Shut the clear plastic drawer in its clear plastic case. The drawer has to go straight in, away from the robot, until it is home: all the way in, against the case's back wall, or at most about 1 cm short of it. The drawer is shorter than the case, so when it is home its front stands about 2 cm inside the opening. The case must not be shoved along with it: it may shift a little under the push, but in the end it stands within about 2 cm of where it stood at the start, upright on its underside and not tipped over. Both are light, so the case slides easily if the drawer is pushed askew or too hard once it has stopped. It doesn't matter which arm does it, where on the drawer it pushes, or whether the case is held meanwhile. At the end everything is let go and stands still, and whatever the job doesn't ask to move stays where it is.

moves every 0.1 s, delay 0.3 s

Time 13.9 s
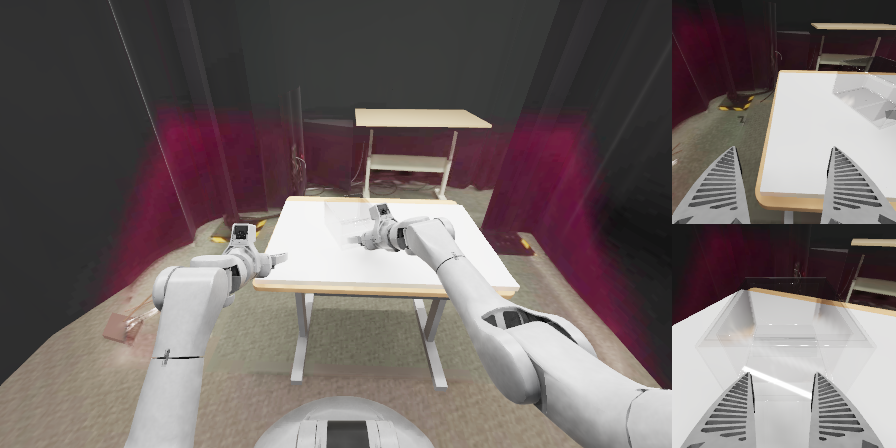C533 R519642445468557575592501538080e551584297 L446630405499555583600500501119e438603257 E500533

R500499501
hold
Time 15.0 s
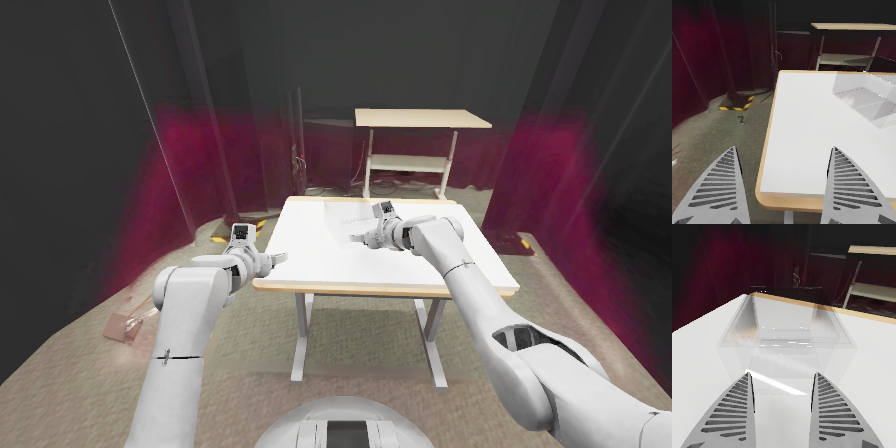C533 R522635439468556577592499538080e554589291 L446630405499555583600500501119e438603257 E500533

R510488472499500500522
R505496484499500500512
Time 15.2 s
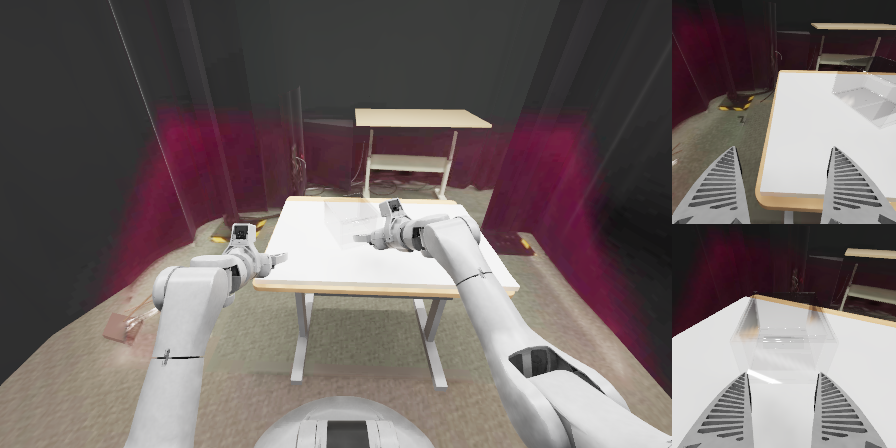C533 R525629431469556577593499538094e557593285 L446630405499555583600500501119e438603257 E500533

R502502493
R502504497
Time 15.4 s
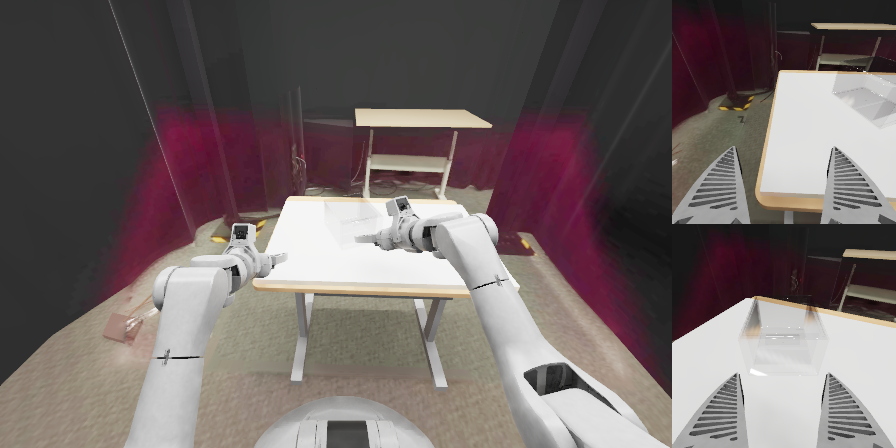C533 R528625425469556577593499538112e559595282 L446630405499555583600500501119e438603257 E500533

R502504497
R501504497
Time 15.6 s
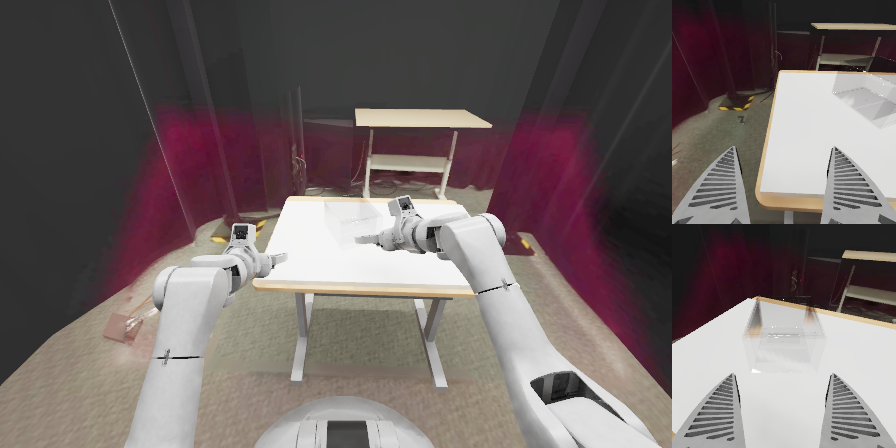C533 R528624423469556577593499538118e560596280 L446630405499555583600500501119e438603257 E500533

R500503497
R500502499
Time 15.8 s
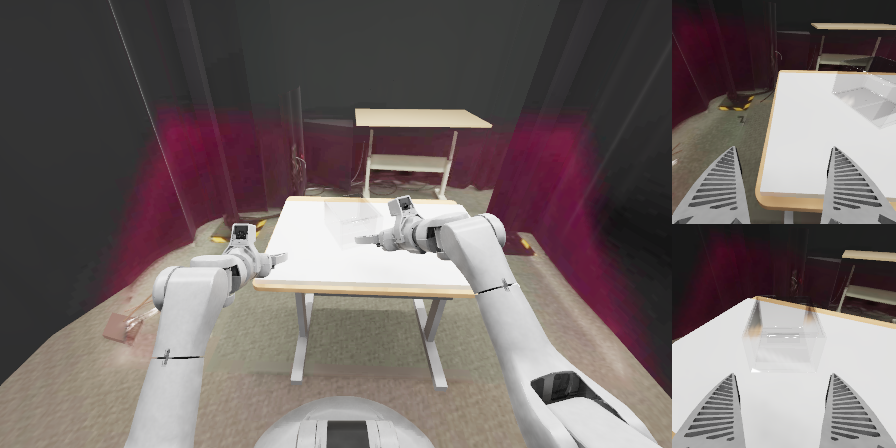C533 R529624423469556577593499538118e560596280 L446630405499555583600500501119e438603257 E500533

hold
hold
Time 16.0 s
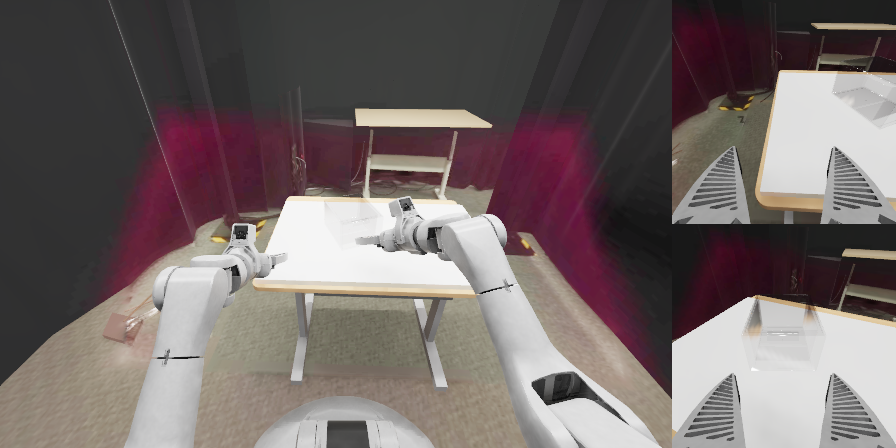C533 R529624422469556577593499538118e560596280 L446630405499555583600500501119e438603257 E500533

hold
hold
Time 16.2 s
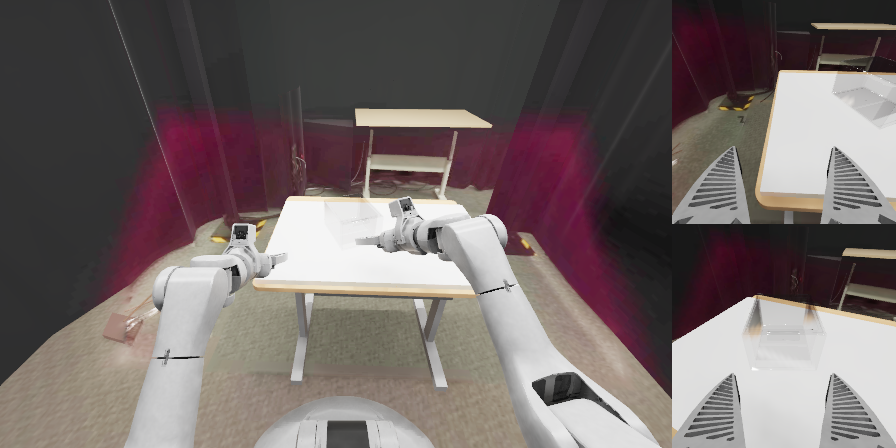C533 R529625422469557576593500538118e560596280 L446630405499555583600500501119e438603257 E500533

hold
hold
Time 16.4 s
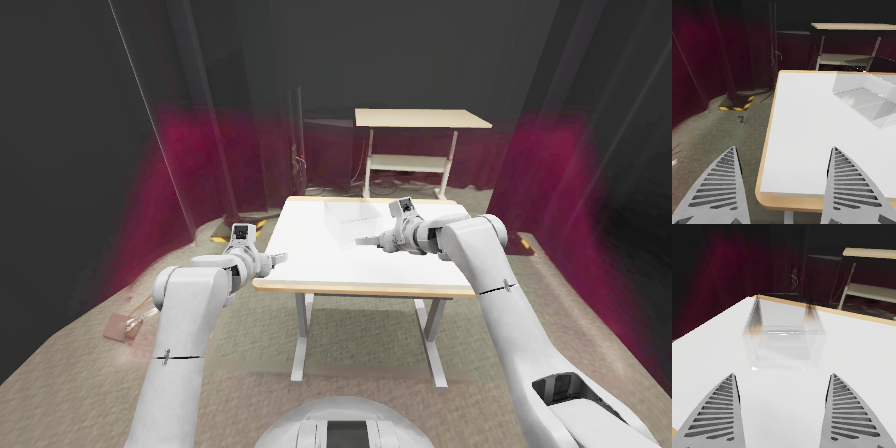C533 R529625422469557576593500538118e560596280 L446630405499555583600500501119e438603257 E500533

hold
hold
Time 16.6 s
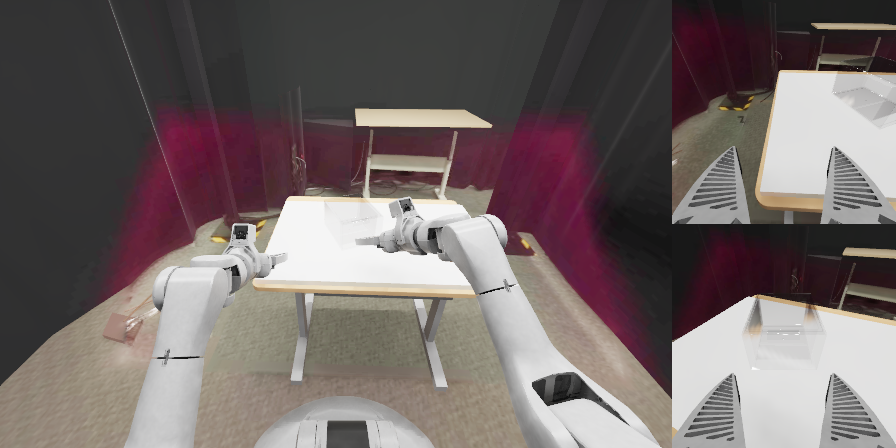C533 R529625422469557576593500538118e560596280 L446630405499555583600500501119e438603257 E500533

hold
hold
